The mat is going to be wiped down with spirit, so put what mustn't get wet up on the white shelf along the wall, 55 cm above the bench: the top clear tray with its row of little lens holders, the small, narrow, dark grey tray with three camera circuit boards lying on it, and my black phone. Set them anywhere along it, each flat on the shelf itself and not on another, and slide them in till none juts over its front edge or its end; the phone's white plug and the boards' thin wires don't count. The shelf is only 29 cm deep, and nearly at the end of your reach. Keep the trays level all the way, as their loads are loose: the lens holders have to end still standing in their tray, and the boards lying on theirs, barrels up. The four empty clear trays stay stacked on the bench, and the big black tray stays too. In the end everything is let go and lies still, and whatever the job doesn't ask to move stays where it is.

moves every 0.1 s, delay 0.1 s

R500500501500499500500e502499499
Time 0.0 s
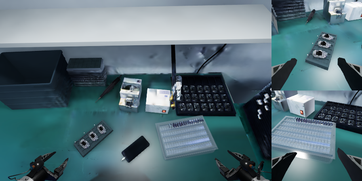C555 R604708301469558575592498540082e572692197 L405709299531556577593500463082e440693195

R498500503501496498500e509495497
R495500506503491497500e517490494
R493502509503487496500e526485492
R491503511504485496500e534479492
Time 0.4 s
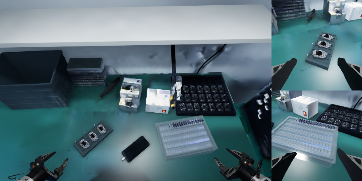C555 R603707303464556574588493548082e577689196 L405709299531556577593500463082e440693195

R486504512505483498500e538473492
R483506511505482499500e542468494
R482508510505483501500e545463499
R482509509505484504500e546459504
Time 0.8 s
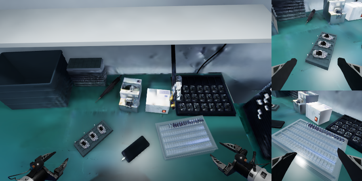C555 R596707309448550569573485566082e593678194 L405709299531556577593500463082e440693195

R483511507504487506500e545457511
R487513506503490508500e542456517
R491514506502493509500e539457524
R499516506501498508500e534459529
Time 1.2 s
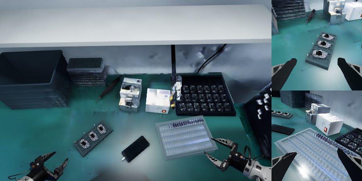C555 R590709313431537562562486577082e610661200 L405709299531556577593500463082e440693195

R504518506500501508500e529463533
R509520506499503506500e524468536
R513519507499504504500e519473537
R515518506499505503500e514479536
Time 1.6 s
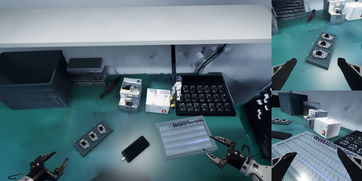C555 R592713318429528565565490575082e621647214 L405709299531556577593500463082e440693195

R516517506499506501500e510484533
R515515505499505500500e507488528
R511511503500503500500e504493521
R507507501e502497512
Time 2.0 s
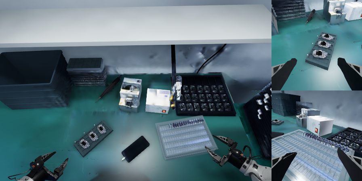C555 R597718321434526570571491570082e625641226 L405709299531556577593500463082e440693195

R503504500e501499505
hold
hold
hold
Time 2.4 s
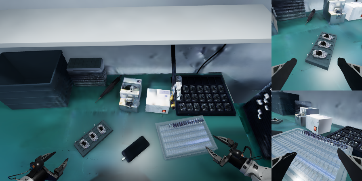C555 R599719321434526571571492570082e625640229 L405709299531556577593500463082e440693195

hold
R499500502500501501500e500501499
R495500507499502502500e500501502
R490501514499504503500e501500507
R484501519498506505500e501498513
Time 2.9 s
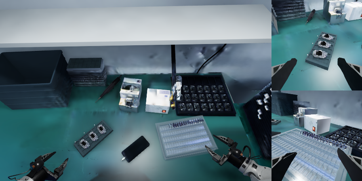C555 R598720323436525572573493567082e625640230 L405709299531556577593500463082e440693195

R482502521497507506500e501497516
R484504521496508505500e501495517
R488505520495510503500e501491518
R491509515493510502500e500490514
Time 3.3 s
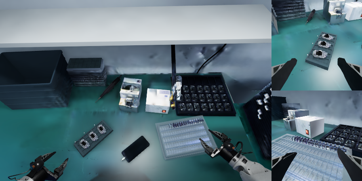C555 R593720333444525579582501557082e625638236 L405709299531556577593500463082e440693195

R501509510492512501500e500485514
R511508506492514498500e500477520
R518509499491514497500e499469526
R523506496492514496500e499462536
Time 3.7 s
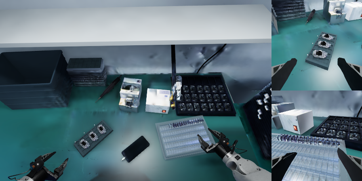C555 R596725337461536585591505540082e625638233 L405709299531556577593500463082e440693195

R526504494494514495500e499455546
R524502492495512496500e499450556
R519501492496509497500e500446566
R512499495498505498500e501444574
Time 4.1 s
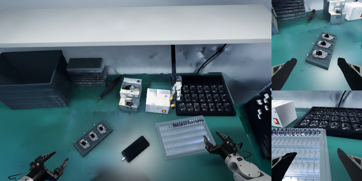C555 R607727334480546587598501522082e625638224 L405709299531556577593500463082e440693195

R503499498e503444580
Re503444584
Re503444585
Re503444585
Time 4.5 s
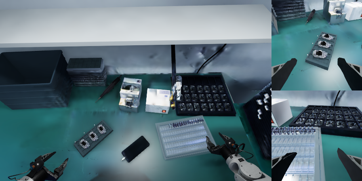C555 R609727333483547587598500519082e624638222 L405709299531556577593500463082e439693196

Re503444585
L502500504501501500500e497500501
L508498514503505501500e488498503
L516497526505511501500e476495506
L525498536507515501500e464492510
L533500542507517501500e457488513
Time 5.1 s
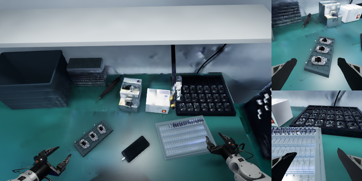C555 R609727333483547587598500519082e624638222 L409708307538552577589503454082e433691197

L541504542506519500500e451483517
L544510538505518498500e448477521
L542518530502516497500e449472524
L536527521499513498500e451467526
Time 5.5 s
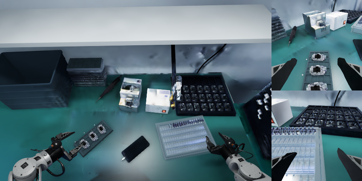C555 R609727333483547587598500519082e624638222 L425710324556543570575508435082e414684203

L525534514496509499500e455464528
L512540506493504500500e461462528
L498542501492501502500e467462527
L487540497492499503500e474464525
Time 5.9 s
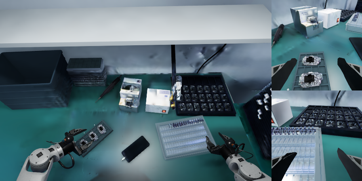C555 R609727333483547587598500519082e624638222 L433722330564544563569502428082e397670213

L479534496493497505500e481469521
L479526496495496505500e487476515
L486516497497498503500e492485509
L494508497e497493504
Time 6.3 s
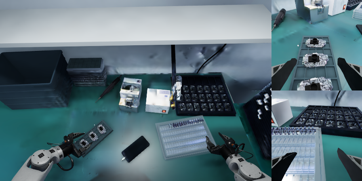C555 R609727333483547587598500519082e624638222 L426734329559552562572500431082e390660220

L498501500
hold
hold
hold
R500503502500500500460 L501503501500500500475
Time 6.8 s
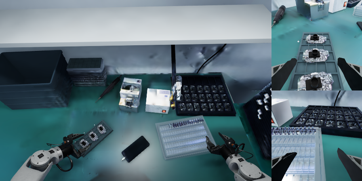C555 R609727333483547587598500519082e625638222 L426735328559553561572500431082e389658221

R499506504500500500460 L502506502500500500475
R500509504500500500460 L503507503500500500485
R501508503500500500477e500506504 L503506503
R501507502500500500489e500508501 L502506503
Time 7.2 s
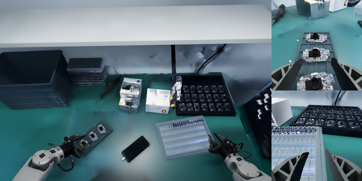C555 R608729335482547587598500520033e625638226 L426737329558553561573500431058e390660221

R501505503 L502506502
R500504504 L502505502
R501505503 L503504501
R501505502e499506499 L502504501
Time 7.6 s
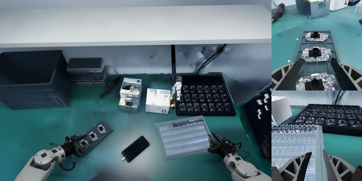C555 R608731336482546587598501520027e625640227 L427739330558553562573500431058e390663222

R502504501e498508494 L501504501
R501502501 L501504500
R501502501 L501504500
R501505500 L501505499
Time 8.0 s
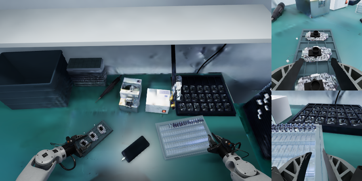C555 R608733336482546587598501520027e625642227 L427741331558553562573500431058e391664223

R502505500 L500504500
R501505500e500500504 L501504500
R501505500e500500504 L501504500
R502504500 L501505499
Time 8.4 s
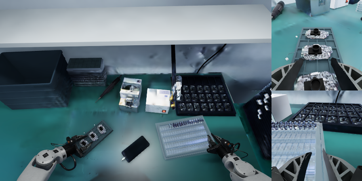C555 R608734336482547587598501520027e625641230 L427742331558553562573500431058e392665223

R502504500 L500505499
R502504500 L501504500
R501503500 L501502500
R502502500
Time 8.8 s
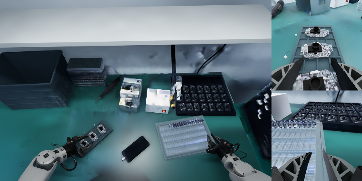C555 R608736336482546587598501520027e625640234 L427743331558553562573500431058e392666223

R502500500
R502500500
hold
hold
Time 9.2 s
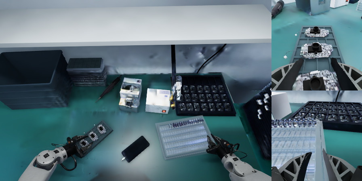C555 R608736336482547587598501520027e625639235 L427744331558553562573500431058e392666223

hold
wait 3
R501500500499500500493 L500501499
R502499500499500500493 L500502499
R501498501 L500502499
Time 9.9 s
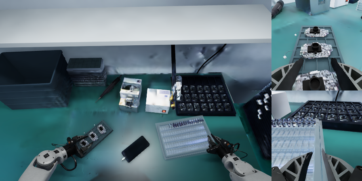C555 R608736336482547586598501520023e625640234 L427744331558553562573500431057e392666223

L500502499
L500502499500500500492
L500501499500500500492
R500500500500500499493 L499501500500500501492
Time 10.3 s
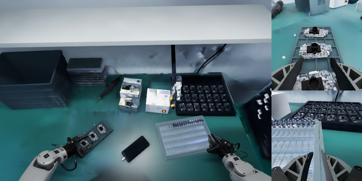C555 R608736336482547586598501520021e625640233 L428744330559552562572500431053e392667223

R500500500500500499493 L499502500
R499500500500500500493 L499501500500500500494
hold
R500500500500500500495 L499501500500500500491
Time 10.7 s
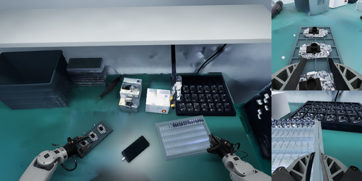C555 R609736336483547587598500519012e625640233 L428744330559552561572500431045e392667223

L499501500499500500493
R500500500500500500489 L499501500500499500460
R500500500500500500490 L499501500500499500460
R500500500500500500490 L499501500500499500460
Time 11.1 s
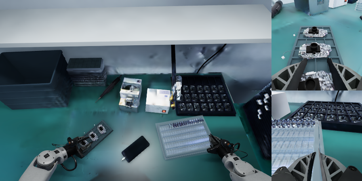C555 R609736336483547587598500519010e625640233 L428744330559552561572500430043e392667223

hold
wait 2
R500494500 L499494500
R500488500 L499488500
R501483500 L500484500
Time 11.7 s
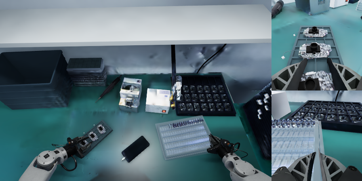C555 R609735336483548586598500520010e625641230 L427743330558553561573500431042e392666223

R500481502 L501481502
R500484502 L501483502
R499490502 L502489502
R499496501 L503493502
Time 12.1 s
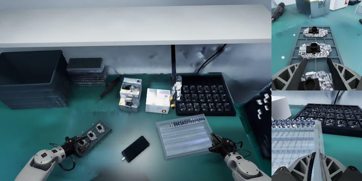C555 R609729336483548586598500519010e624644221 L427739330558554561573500431042e390662222

L502494502
L502494502
L502495503
L503494503
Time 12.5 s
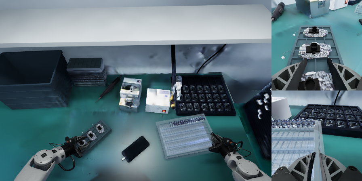C555 R609729336483548586598500519010e624644220 L427739330558554561573500431042e390661222

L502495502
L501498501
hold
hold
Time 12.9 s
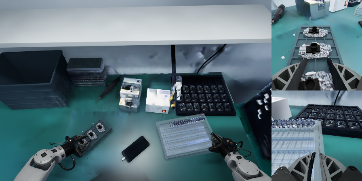C555 R609729336483547586598500519010e623644220 L427737330558553562573500431042e390661222

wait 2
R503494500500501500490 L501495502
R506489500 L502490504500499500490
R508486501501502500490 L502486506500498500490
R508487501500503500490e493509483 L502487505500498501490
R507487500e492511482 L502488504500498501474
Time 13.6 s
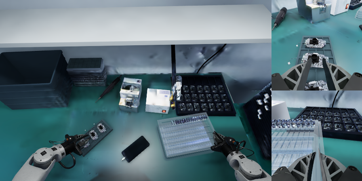C555 R611725336485548587598500517010e622645216 L428733332557553563574500433015e389659222

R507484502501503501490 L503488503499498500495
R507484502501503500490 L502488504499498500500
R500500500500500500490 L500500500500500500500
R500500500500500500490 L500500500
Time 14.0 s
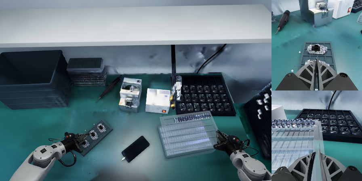C555 R613720337487547587599500515010e620647211 L429729334556553564576500434000e388657222

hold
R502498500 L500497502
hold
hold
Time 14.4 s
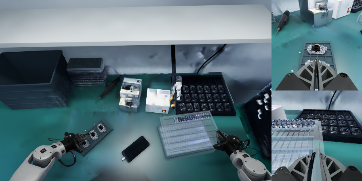C555 R613720336487547587599500515010e620647211 L429729334556553564575500434000e388657222

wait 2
L500506498500500500540
L499511498500500500540
L498514497499500500540
L499512498500500500527
L499511499500501500514
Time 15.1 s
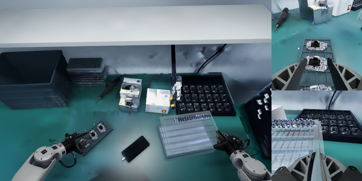C555 R613720336487547587599500514010e620647211 L428733333556553564575499434048e389659222

L499511498500501500505
L499509500
L500508499
L499507499
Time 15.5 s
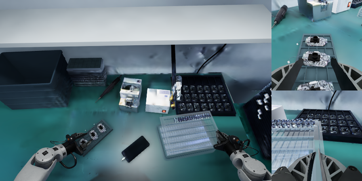C555 R613720336487547587599500514010e620647211 L428737333557553563575500433057e390662222

L499507499
L500507499
L500506499
L500505499
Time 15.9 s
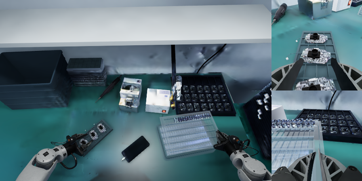C555 R613720336487547587599500514010e620647211 L428739332557553563575500433057e391663223

L500505499
L500503499
L500503499
L500504500
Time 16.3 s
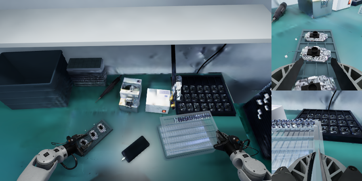C555 R613720336487547587599500514010e620647211 L428740332557553563575500433057e391664223

L500505500
L500505500
L500505499
L500505499
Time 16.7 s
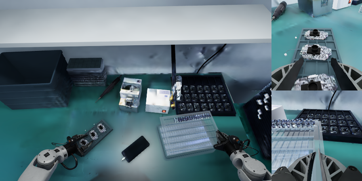C555 R613720336487547587599500514010e620647211 L427742332557553563575500433057e392665223

L500505500
L501504500
L501504500
L500503500
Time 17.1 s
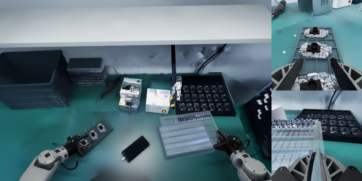C555 R613720336487547587599500514010e620647211 L428743332557553563575500433057e392666223

hold
hold
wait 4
L500500500500501501492
L500500500500501501492
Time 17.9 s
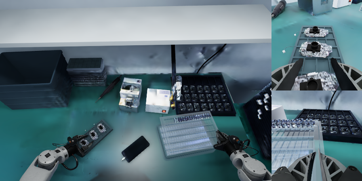C555 R613720336487547587599500514010e620647211 L428744332557553563574500433056e392667223

L500500500500500500492
hold
L500500500500500500495
hold
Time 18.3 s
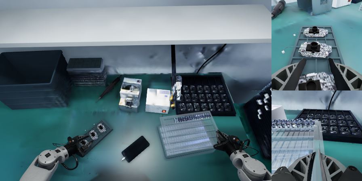C555 R613720336487547587599500514010e620647211 L428744332557553563574500433046e392667223

L500500500500500500492
L500500500500500500493
L500500500500500500460
L500500500500500500460
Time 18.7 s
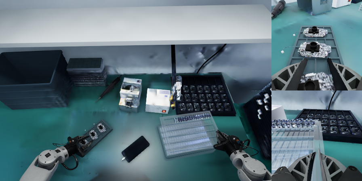C555 R613720336487547587599500514010e620647211 L428744332557553563574500433043e392667223

L500500500500500500460
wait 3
L500494500
L500488500
L500484500
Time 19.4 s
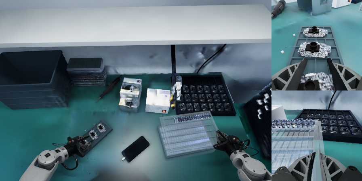C555 R613720336487547587599500514010e620647211 L428743332557553563574500433043e392666223

L500484500
L500487500
L500492500
L500497500
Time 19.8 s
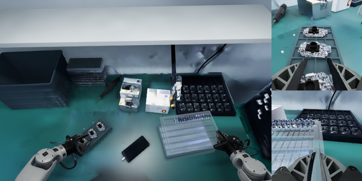C555 R613720336487547587599500514010e620647211 L428738332557553563574500433043e390662222

hold
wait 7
R503494500 L501494502
R506489500500502500490 L502489504500498500490
R507484502 L502486506
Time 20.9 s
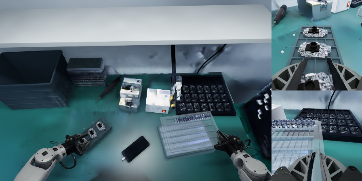C555 R614720336488548587599500514010e620648210 L428736333556553563575500433043e390661222

R505484502501502500490 L503488504500498500490
R506484501e493509489 L502487505500497500490
R506485501501502500490e492510489 L503487503
R507482503501503500490 L503487503500498500490
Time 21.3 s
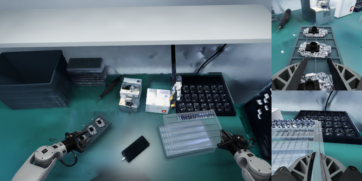C555 R617715336491548587599500511010e618649206 L429730335554553565577500436043e389658222

R506482503 L503487504
R504487502 L502492502500499500490
R504489501501502500490 L501491503500498500490
R505487501e495506494 L502489504
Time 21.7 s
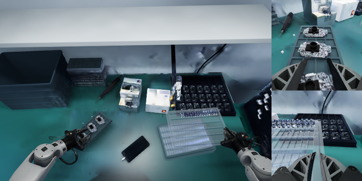C555 R620710336493548587600500508010e617650204 L429725336552553567579500438043e388656221

R506484501501502500490e495507494 L503487505500498500490
R507483502 L502487505
R506483502501502500490 L503487504500498500490
R507483502 L502486505500497501490
